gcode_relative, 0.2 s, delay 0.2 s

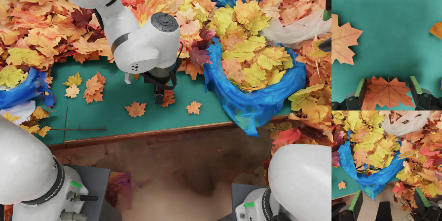R 347 -358 401, 49 -1 -87, 2 -100 2, 86. L 380 54 9, 10 6 -99, 99 12 10, 72. Camera -119 -9 703, 52 3 -85, 11 -99 3

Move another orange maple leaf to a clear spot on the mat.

T2 G91 G1 X-27.2 Y27.4 Z17.2 A-0.3 B2.1 C-3.0 S55.3
